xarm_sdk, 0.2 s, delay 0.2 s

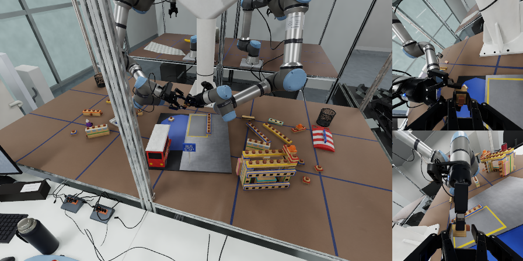R 403 -19 172, -31 80 -52, 86 0 -52, 57. L 401 -6 176, -30 -79 -54, -40 61 -68, 31. Camera 1442 365 842, -75 -23 -62, -29 96 0
right.set_servo_cartesian([403.1, -18.9, 172.5, -135.0, -43.2, 55.4])
right.set_gripper_position(549)
left.set_servo_cartesian([401.2, -5.6, 176.2, -128.3, -29.6, -179.2])
left.set_gripper_position(305)

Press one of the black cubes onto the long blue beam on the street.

right.set_servo_cartesian([411.3, -40.8, 186.9, -134.9, -43.2, 55.5])
left.set_servo_cartesian([397.2, 2.4, 169.7, -132.5, -31.0, -172.2])
left.set_gripper_position(0)
